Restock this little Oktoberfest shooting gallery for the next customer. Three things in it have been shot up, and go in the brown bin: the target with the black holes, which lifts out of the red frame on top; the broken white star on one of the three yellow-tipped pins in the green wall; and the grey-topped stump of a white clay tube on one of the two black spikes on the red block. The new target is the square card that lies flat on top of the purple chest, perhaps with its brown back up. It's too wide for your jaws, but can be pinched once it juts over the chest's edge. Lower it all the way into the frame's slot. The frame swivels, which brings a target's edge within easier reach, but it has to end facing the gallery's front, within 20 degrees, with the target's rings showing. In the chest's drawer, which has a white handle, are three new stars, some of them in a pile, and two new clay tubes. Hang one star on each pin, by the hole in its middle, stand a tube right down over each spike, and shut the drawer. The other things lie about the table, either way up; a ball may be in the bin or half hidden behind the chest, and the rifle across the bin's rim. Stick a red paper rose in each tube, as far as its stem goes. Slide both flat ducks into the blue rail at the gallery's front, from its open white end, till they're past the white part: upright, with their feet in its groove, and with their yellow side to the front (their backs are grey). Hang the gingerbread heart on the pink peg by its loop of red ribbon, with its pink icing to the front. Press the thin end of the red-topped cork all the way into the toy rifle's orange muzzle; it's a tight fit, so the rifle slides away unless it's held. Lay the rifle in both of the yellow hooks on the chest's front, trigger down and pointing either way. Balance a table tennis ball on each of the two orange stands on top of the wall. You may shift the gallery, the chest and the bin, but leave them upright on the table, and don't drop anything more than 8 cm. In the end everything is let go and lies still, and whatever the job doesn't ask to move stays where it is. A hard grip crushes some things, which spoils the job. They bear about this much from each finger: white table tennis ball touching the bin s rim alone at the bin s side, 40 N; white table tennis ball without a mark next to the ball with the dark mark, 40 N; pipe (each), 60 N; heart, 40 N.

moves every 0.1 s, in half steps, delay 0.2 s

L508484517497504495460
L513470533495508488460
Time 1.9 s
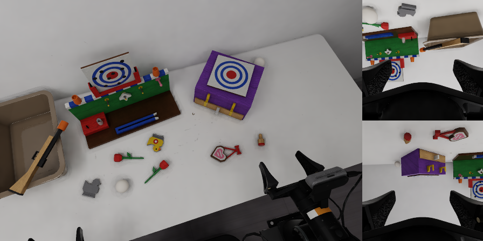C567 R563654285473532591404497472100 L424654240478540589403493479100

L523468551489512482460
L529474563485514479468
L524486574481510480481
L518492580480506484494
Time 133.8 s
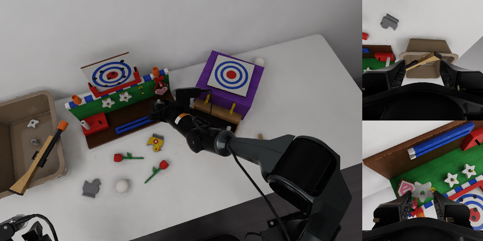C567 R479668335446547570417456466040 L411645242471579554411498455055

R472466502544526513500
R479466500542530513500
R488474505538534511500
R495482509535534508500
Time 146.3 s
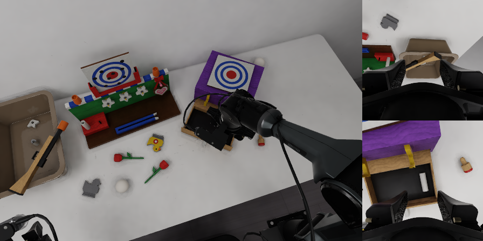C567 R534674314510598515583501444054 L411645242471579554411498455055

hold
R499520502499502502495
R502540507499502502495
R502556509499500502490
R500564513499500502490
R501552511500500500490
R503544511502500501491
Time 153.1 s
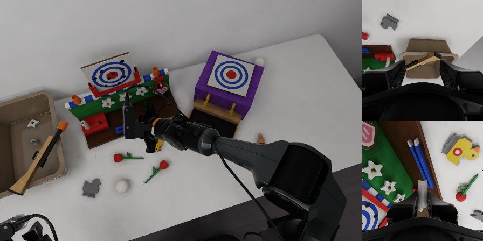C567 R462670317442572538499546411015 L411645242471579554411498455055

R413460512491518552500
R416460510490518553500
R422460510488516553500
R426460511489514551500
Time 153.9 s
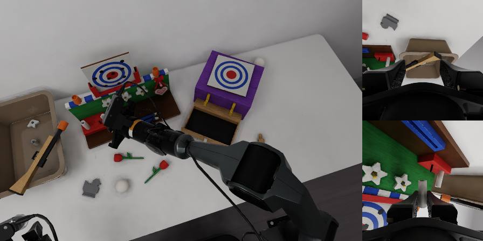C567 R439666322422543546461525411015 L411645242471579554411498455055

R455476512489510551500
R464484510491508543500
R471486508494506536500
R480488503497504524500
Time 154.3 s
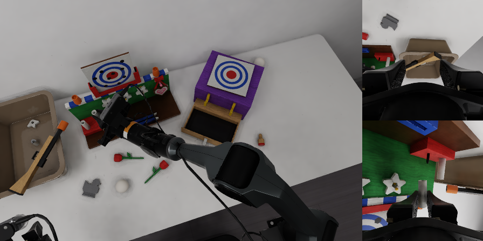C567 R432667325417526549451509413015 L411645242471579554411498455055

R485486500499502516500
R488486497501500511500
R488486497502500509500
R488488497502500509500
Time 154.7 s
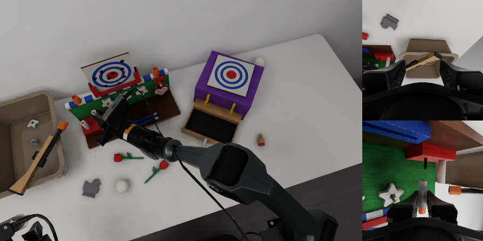C567 R430670326416520551449501414015 L411645242471579554411498455055

R488490497502500509500
R489484495502500507500
R489478495502500507500
R489472495504500507500
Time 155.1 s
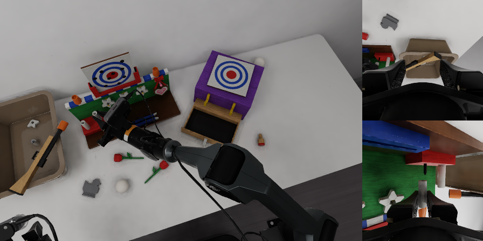C567 R430672326416520551448500414015 L411645242471579554411498455055

R489472495504500507500
R489472495504500507500
R489474495504500507500
R493478496503500505500
R496484499
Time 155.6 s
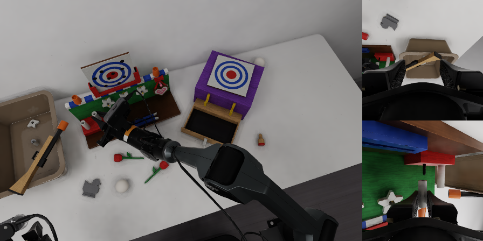C567 R430672326416519551448500414015 L411645242471579554411498455055

R498490501
R499490502
R500494500
hold
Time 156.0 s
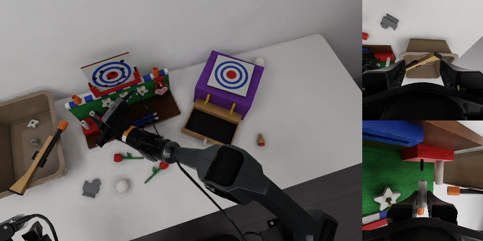C567 R429670325416517551448500414015 L411645242471579554411498455055

hold
hold
hold
hold
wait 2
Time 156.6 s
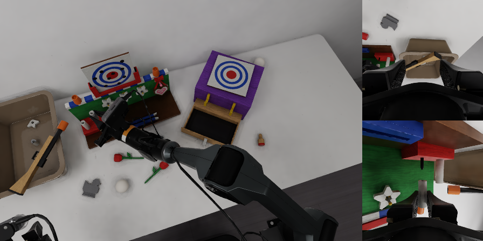C567 R429670325416516551448500414015 L411645242471579554411498455055

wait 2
R502508501
R502514499
R502516499500500500500
R502520499
R502524499501500502500
R502528499
R502530499
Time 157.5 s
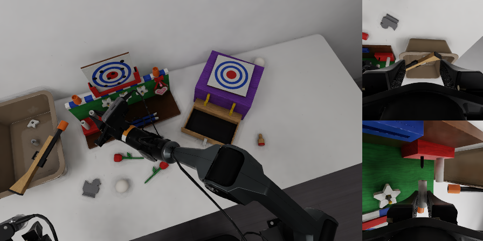C567 R429669325415515551448500414015 L411645242471579554411498455055

R502528499
R502524499
R502522499
R502520499
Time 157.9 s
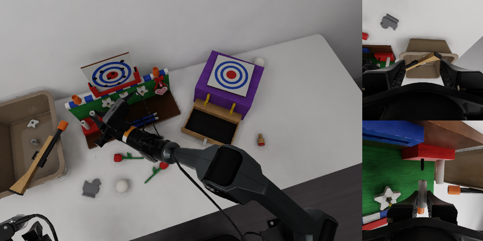C567 R429670325415514551448500415015 L411645242471579554411498455055

R502518499
R502512499
R502506501
hold
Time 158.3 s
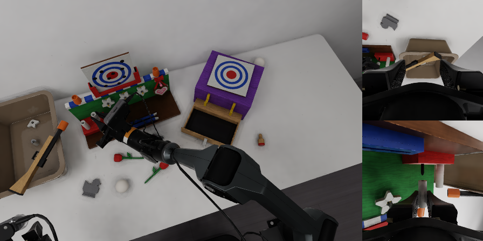C567 R429672325415515551448500415015 L411645242471579554411498455055

hold
hold
R500502500
R499504502
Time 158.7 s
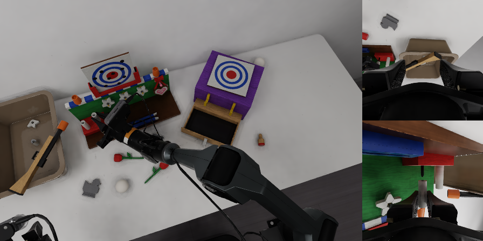C567 R429673325416515551448500415015 L411645242471579554411498455055

R499506502
R499508502
R498506501
R498504501
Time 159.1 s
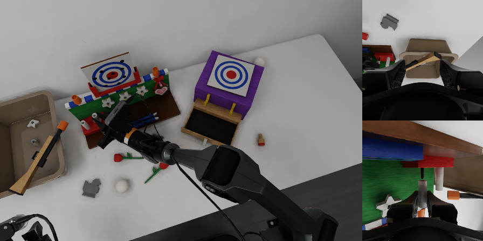C567 R429674325416515551448499415015 L411645242471579554411498455055

R498506501
R498508501
R497510503
R498514501
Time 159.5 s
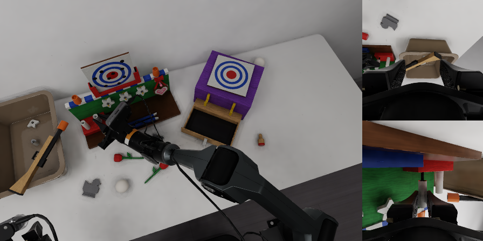C567 R429675325416515551448499415015 L411645242471579554411498455055

R498518501
R498520501
R498518501
R498512499
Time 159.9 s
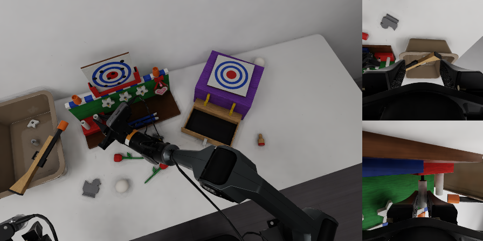C567 R429677325416514552448499415015 L411645242471579554411498455055

R500508500
R498506499
R500506500
R498506499
R500506500
R500504500
hold
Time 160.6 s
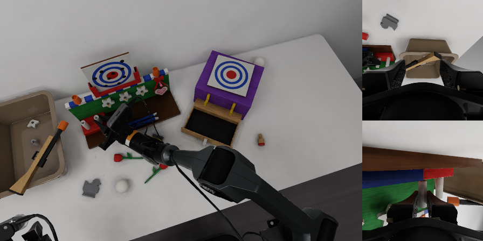C567 R429678325416514552448499415015 L411645242471579554411498455055

hold
R499502502499500498516
R499502502499500498516
R499500502501500498510
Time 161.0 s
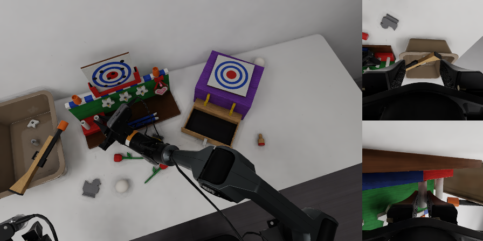C567 R429679325416515551448499415018 L411645242471579554411498455055

R499492502
R499490502
R499490502
R499490502
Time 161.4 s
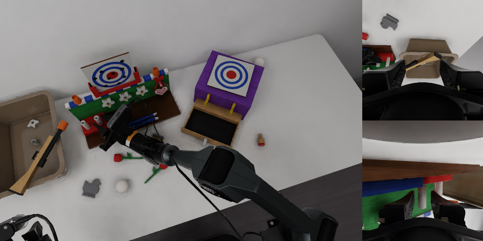C567 R429680325416517551448500415030 L411645242471579554411498455055

R499490502
R499492502
R499492502
R499492502
R500494500
R500494500
R500496500
hold
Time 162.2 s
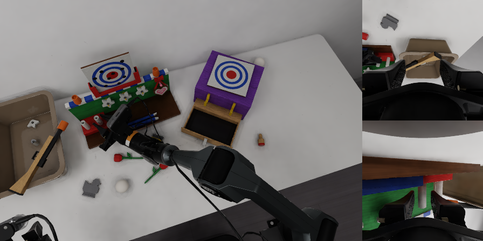C567 R429680325416516551448500414030 L411645242471579554411498455055

hold
R522496488 L500500500499500502492
R543494473 L500500500499500502492
R566490467497500497500 L500500500502500501485
R577488466493502494500 L500500500502500501485
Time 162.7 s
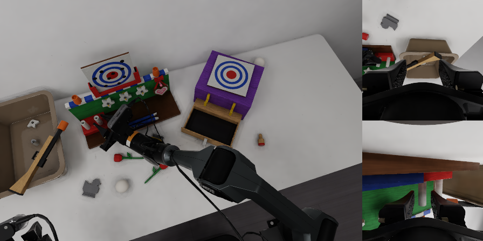C567 R431679324416516551448501415030 L411645242470579554411497455050

R569488470492502493500 L500500500500500500485
R571486477489502488500 L506502516502504499485
R578486483486504485500 L511500533502510499485
R587486488483504480500 L516502544505514497485
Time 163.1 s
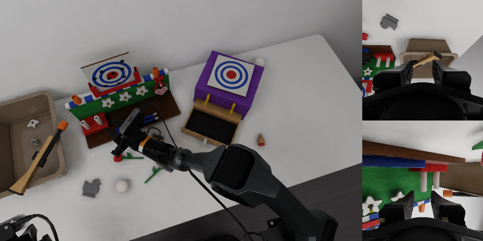C567 R442675319416519551448501415030 L411644242470578554411497455028

R561498491486504483500 L513502535503510497488
R563502492486504483500 L522506540502512494491
R572504488485504481500 L534512548500518492494
R589502487482506478500 L544516557499522489500
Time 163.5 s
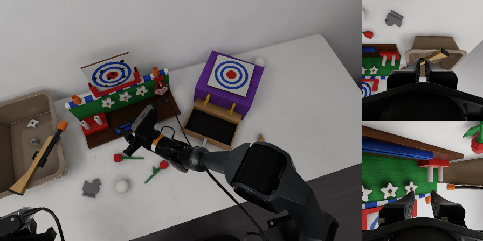C567 R452670317419527552446499416030 L413645247473578557409498460008

R567504493484504483500 L533510543500516492500
R567506491484506483500 L542516542498518493500
R575508487485506481500 L552526543496522493500
R590508485483508478500 L563536548495524490500
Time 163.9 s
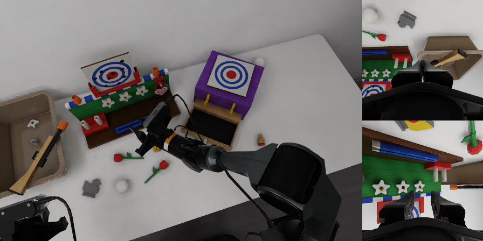C567 R464667316423537552443499418030 L419648254484580558405502470000

R568510489486506483500 L546524535497516491500
R568510489486508483500 L547528531496516493500
R577510485486508483500 L555536531493520494500
R592508484485510481500 L566542536493524494500
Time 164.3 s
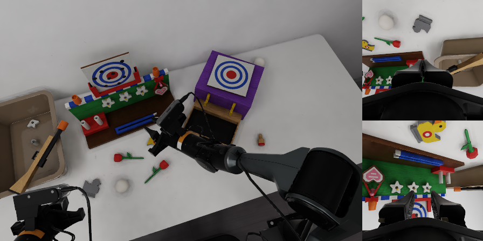C567 R475665315428546553440498420030 L427653260494582556402506481000

R570512489488508486500 L549532525495516494500
R570512488486508485500 L551530526499516496500
R577512485486510483500 L558534530499518498500
R593510482484512483500 L569544533499522498500
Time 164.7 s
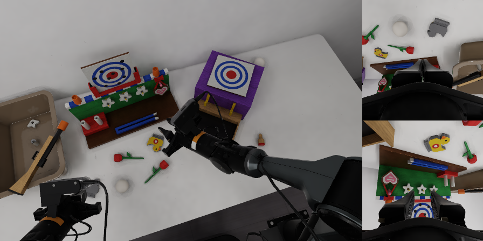C567 R487663313434553554436499423030 L436659265502584554401508492000

R571514486486510485500 L549534523499516498500
R571514486486510485500 L550530527502514499500
R580512484485512487500 L557532532504516499500
R593512482484516485500 L568536537506520500500
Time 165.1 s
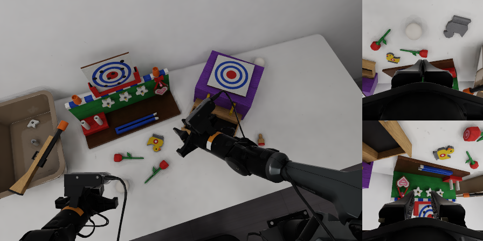C567 R498661312440559554433499426030 L445665269509584553400509502000

R572514484485512487500 L550526529506514500500
R570514483485512487500 L552520534510512501500
R578510482485516487500 L559518540513514500500
R594508480485518487500 L571522548515516498500
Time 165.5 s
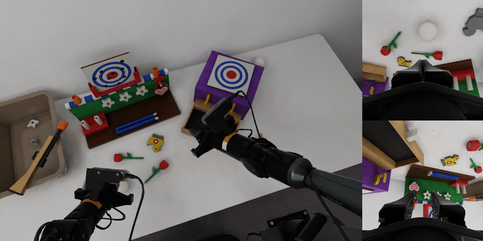C567 R510659310447565555428499431030 L454670273514583554401509512000

R572512484486514490500 L551516538513512500500
R572510484486516490500 L554514537515510498500
R578506483486518490500 L561514541518512497500
R591502481484522489500 L574516547520514497500
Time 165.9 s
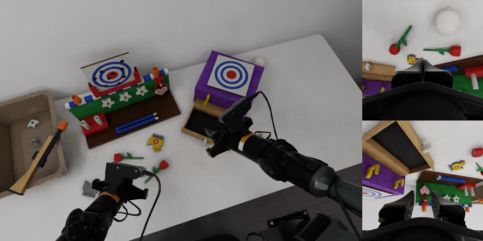C567 R520658309453568556423500436030 L462673279517580558402507519000

R570508483488518492500 L556510535516510496500
R570506483488518492500 L557508534518510497500
R575500485487522494500 L564510536518510497500
R588494484488526492500 L577514544522512496500
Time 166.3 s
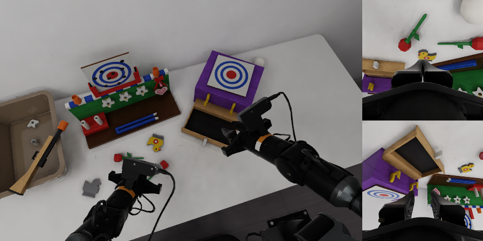C567 R532655308461572558417500444030 L472676284522574563404506526000

R567502484489520495500 L557508534518508497500
R565498484489520495500 L557508532520506496500
R572492482488524497500 L565510534520506496500
R583486479488528497500 L577512537525508495500
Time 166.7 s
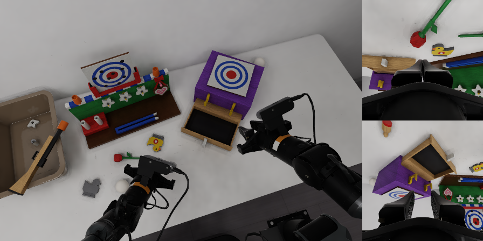C567 R544651307470574561410501456030 L483679290527567569406505533000

R561492485492522498500 L558506530518506495500
R559492478492522498500 L559508528520504496500
R565490471492526498500 L566512530523504494500
R573490465490528497500 L573516530525504493500
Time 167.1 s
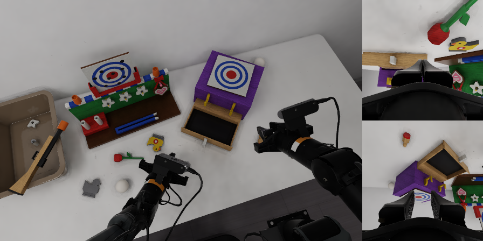C567 R555648305480575562405501468030 L493681295532558575407503537000

R559494471492522498500 L556512523520502496500
R545504469490518497500 L543510525514500496500
R533510466490514499500 L532510526509500497500
R527514464490514499500 L530512526509500498500
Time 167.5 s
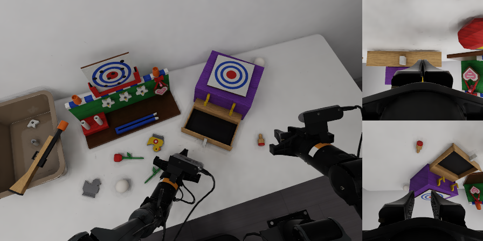C567 R565645301488576564402501481030 L503684299535549580408501539000

R527518466490512499500 L525512522507500498500
R522522469488510499500 L522510517506500500500
R521522473488508499500 L519508514
R516522475488506499500 L517506513504500499500
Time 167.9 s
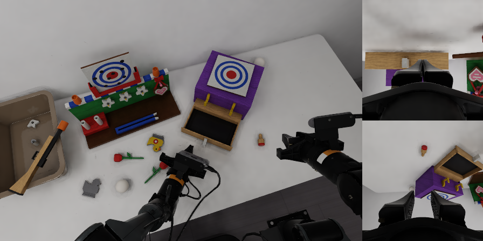C567 R569645297492577564401501487030 L507686303535545582408501539000

R516522475490506499500 L515506513
R514522475490506499500 L515506513505498497500
R511522476489506501500 L514506510
R508520481489504501500 L510502507
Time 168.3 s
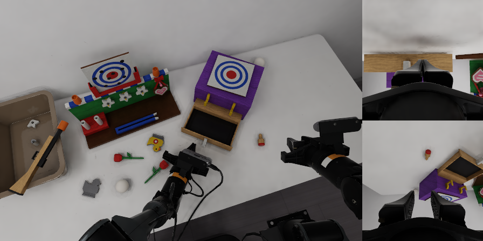C567 R572645295495578563401502490030 L509688305536544582408500540000

R504518487491502502500 L507500504
R500518487491502502500 L506498502
R499516489491502502500 L506500502
R499516489491502502500 L506500502
